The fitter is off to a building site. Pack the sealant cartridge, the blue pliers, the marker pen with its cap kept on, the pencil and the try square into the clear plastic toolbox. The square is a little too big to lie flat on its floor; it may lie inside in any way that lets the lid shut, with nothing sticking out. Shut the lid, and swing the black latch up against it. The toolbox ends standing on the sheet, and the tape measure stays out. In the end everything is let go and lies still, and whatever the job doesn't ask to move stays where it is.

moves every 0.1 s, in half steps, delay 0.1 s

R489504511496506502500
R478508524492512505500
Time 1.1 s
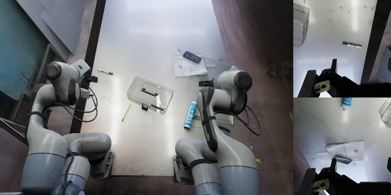C563 R594706373503587548400500506088e570664225 L421709382503589546400501505088e427663233

R456518546483524510500
R438522568477534512500
R415532599468546519500
R399540620462554526500
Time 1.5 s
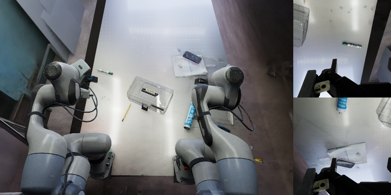C563 R588709377505590543402497518088e569658231 L421709382503589546400501505088e427663233

R390552631459560534500
R389562635457562538500
R390572631458562542460
R392576625462562546460
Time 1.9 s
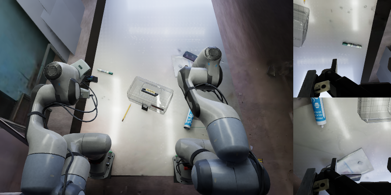C563 R571717392500596526412487546087e568643255 L421709382503589546400501505088e427663233

R392584613466560547460
R391588601473560549471
R392596585479560550486
R389604573485560552495
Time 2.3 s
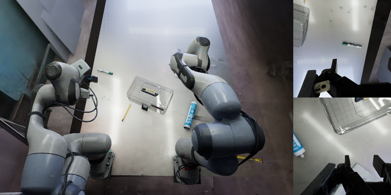C563 R554731407482598513435478573044e569637282 L421709382503589546400501505088e427663233

R388594531491564555500
R389582497496566559500
R400556439504568560500
R412530402509566555500
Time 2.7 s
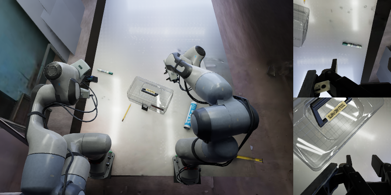C563 R537746414457589518471468590042e570637294 L421709382503589546400501505088e427663233

R447508405511546535500
R460482377517544530500
R460462361523546534500
R458450341530548537500
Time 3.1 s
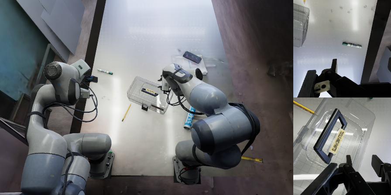C563 R525751402445576534505462592042e569637284 L421709382503589546400501505088e427663233

R460448319534548535500e552556252
R475474342531538527500e534556290
R487498371526530520500e514554332
R504504417519518510500e505542383
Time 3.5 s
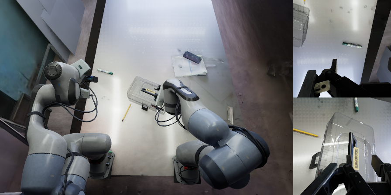C563 R517748384443563552529456585042e572639264 L421709382503589546400501505088e427663233

R516504458514510503500
R517492490510506501500
R513486505508504501500
R509486509506502501500
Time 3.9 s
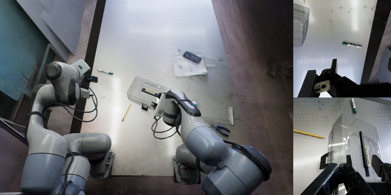C563 R517750373445558560536452580042e572644251 L421709382503589546400501505088e427663233

R509486507506502501500
R507486505506502501500
R502488504506500501500
R500490500
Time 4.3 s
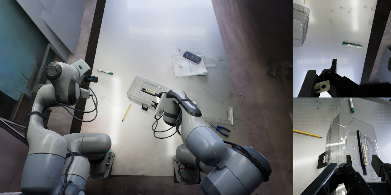C563 R518750374445557561537451579042e572644251 L421709382503589546400501505088e427663233

R498494498
hold
R500504496
R500506496
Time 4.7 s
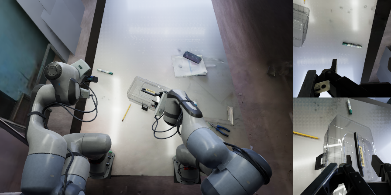C563 R518748375445556562537449578042e572645250 L421709382503589546400501505088e427663233

R500504498
hold
hold
hold
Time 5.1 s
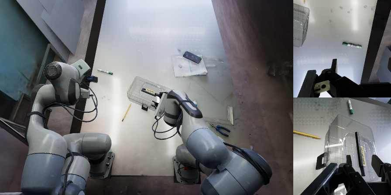C563 R518749374445556562537450578042e572645249 L421709382503589546400501505088e427663233

R494512517
R487524531
R483538548498498500500
R478554560496496498500
R480568560492496499500
